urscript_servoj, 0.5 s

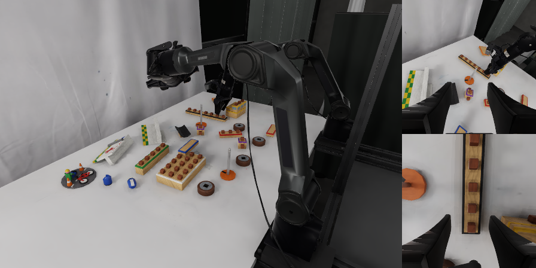R joints 9 129 -99 0 54 3, 487 -230 55, 22 3 -97, 8 -100 -1, 50. L joints -1 110 -90 -71 57 71, 470 98 275, 42 -80 -42, -76 -57 32, 48. Camera -47 715 497, 50 -73 -47, -83 -56 0
servoj([0.1549, 2.2579, -1.7258, 0.0018, 0.9338, 0.0577]) # right
rq_move(127) # right
servoj([-0.0196, 1.9247, -1.5640, -1.2384, 0.9995, 1.2417]) # left
rq_move(131) # left

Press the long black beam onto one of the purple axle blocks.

servoj([0.1610, 2.1755, -1.5361, -0.0348, 0.5940, 0.0881]) # right
rq_move(129) # right
rq_move(129) # left
